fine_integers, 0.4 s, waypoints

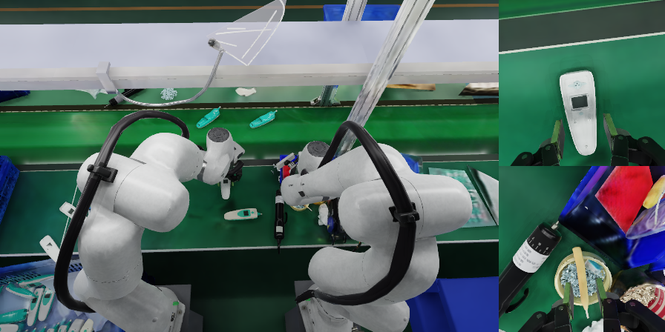R 390 -238 50, 0 1 -100, 66 -75 -1, 32. L 464 58 31, 0 -1 -100, 0 -100 1, 53. Camera -97 -8 1145, 50 -3 -87, -3 -100 1
39043,-23752,5040,-29288,-11134,-77,3201,46414,5828,3127,31358,55,28,5260

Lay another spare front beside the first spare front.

38127,-23697,13627,-29288,-11171,-30,3219,44818,13458,9720,31336,1754,-33,5236
